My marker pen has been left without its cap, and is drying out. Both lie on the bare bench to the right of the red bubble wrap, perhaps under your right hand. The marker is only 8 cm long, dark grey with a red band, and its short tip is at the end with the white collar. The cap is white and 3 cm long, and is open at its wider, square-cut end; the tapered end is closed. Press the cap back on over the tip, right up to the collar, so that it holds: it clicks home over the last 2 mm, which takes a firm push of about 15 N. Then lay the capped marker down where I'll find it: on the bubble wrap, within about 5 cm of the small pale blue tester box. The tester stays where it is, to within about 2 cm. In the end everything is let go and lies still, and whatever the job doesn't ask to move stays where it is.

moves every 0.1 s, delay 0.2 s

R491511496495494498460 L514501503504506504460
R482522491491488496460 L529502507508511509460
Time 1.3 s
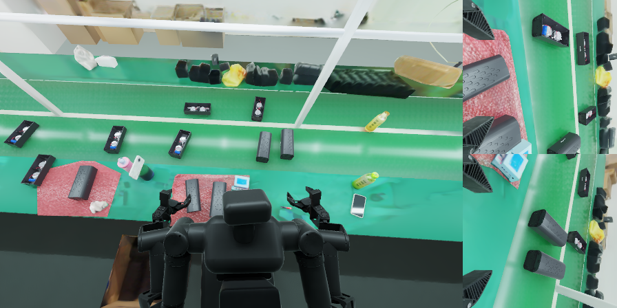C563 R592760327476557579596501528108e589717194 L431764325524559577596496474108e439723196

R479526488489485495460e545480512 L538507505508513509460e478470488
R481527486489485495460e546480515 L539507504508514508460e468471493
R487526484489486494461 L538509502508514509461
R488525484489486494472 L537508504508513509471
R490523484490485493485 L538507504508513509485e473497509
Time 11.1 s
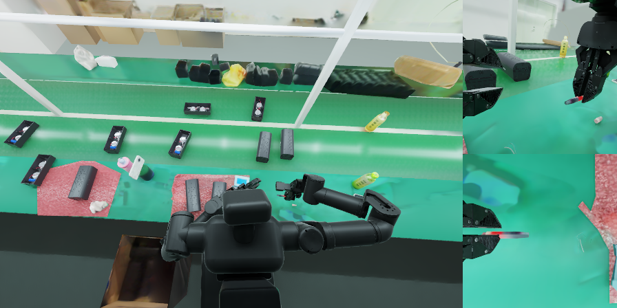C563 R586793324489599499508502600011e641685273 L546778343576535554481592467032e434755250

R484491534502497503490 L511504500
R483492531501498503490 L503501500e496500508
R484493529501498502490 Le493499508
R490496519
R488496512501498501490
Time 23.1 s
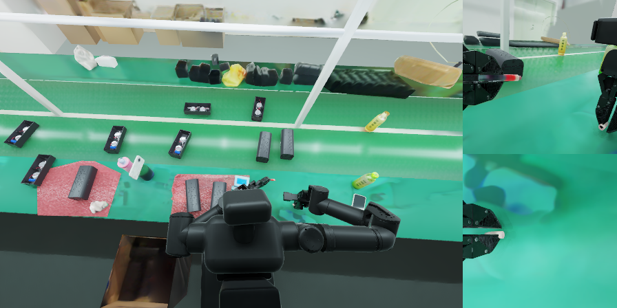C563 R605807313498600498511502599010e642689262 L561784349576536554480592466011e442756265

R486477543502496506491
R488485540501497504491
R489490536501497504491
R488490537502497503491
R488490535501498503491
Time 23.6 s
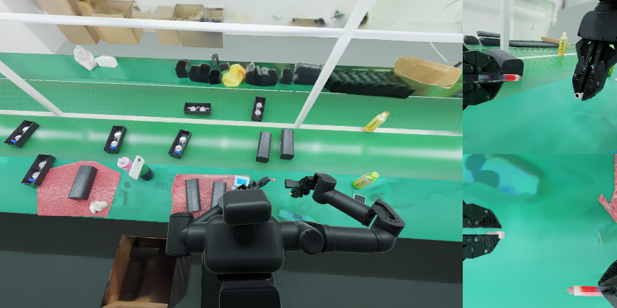C563 R597795329485599499505502600010e642687264 L561784349576536554480592466011e442756265

R488490532501497502491
R493493522
R490494513501499501491
R486495509
R486495508
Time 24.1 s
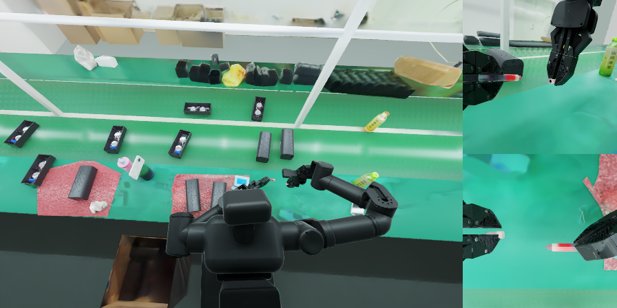C563 R592792343481598499502501600010e640682278 L561784349576536554480592466011e442756265

R489496506
R491497504
R493497503
R494497503
R494498503500499501491
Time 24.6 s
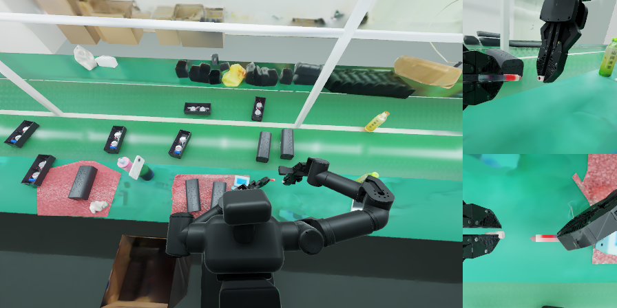C563 R586790346480598500501501600011e638680284 L561784349576536554480592466011e442756265

R494498503
R495498503
R496498503
R498499502
hold
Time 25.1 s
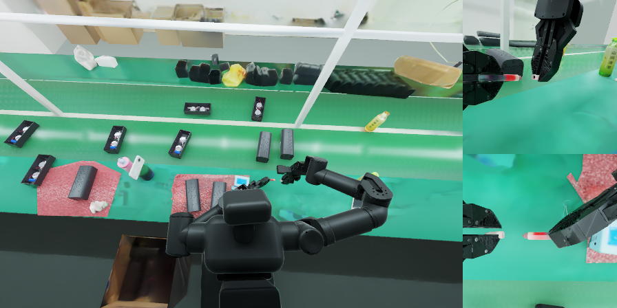C563 R584789347479598499500501600011e637680286 L561784349576536554480592466011e442756265

hold
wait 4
R498500500
R496500500
R494500499
R494500499
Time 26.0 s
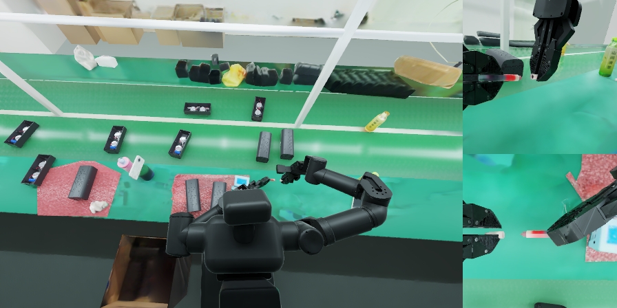C563 R583789347479598499501501600011e637679287 L561784349576536554480592466011e442756265

R494500499
R494499500
R494499499
R494499500
R494499499
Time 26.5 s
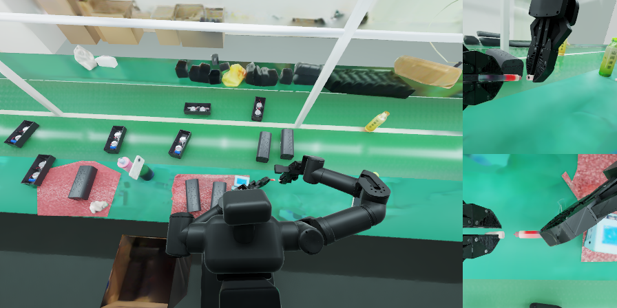C563 R580789347479598499501501600011e636679288 L561784349576536554480592466011e442756265

R494498500
R494498500
R494498500
R494498500
R494498500
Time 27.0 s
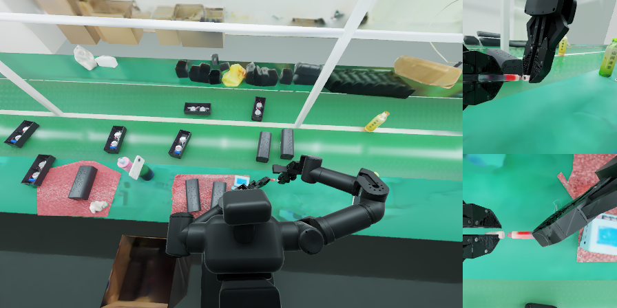C563 R578788347479598499501501600011e635679290 L561783349576536554480592466011e442756265

R494499500
R494499500
R494498500
R494498500
R494499500
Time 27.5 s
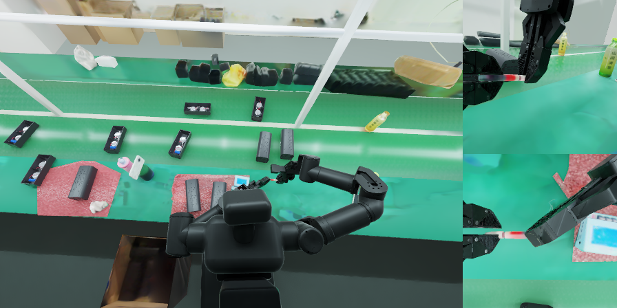C563 R575788347479598499501501600011e634678292 L561783349576536554480592466011e442756265

R495499500
R497499499
R497498499
R497498499
R497499499
R497499499
R497499499
R497499499
R492498499
R488497499
R484496499 L501500499
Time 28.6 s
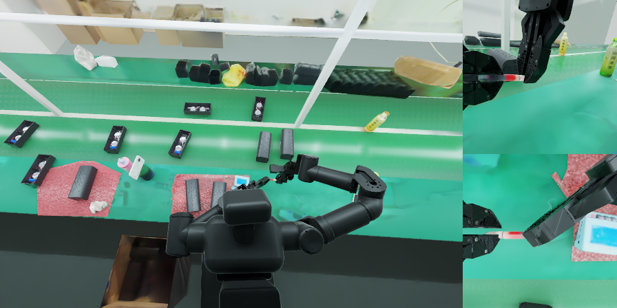C563 R574788348480598499502501600011e633678293 L561784349576536554480592466011e442756265

R481495498 L503500497
R479494498 L503500496
R476493496500497502491 L505500495
R478494496500497503491 L506499494
R480494495500496504491 L507499493
